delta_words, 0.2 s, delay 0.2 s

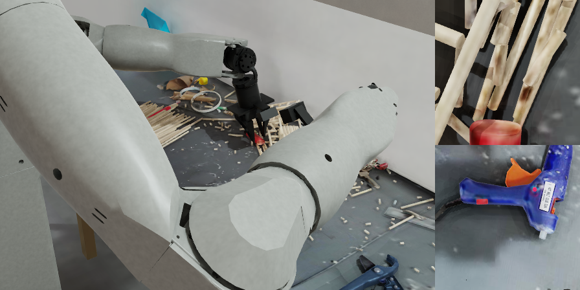R 148 544 838, -40 82 41, 71 0 71, 46. L 102 675 1237, 23 97 -5, -88 19 -43, 29. Camera 703, 0 49 87, 100 0 0

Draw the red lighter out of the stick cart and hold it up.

R left 2 down 3 near 1 tipaway 0 open 1 L right 1 down 10 near 2 tipaway 0 close 1
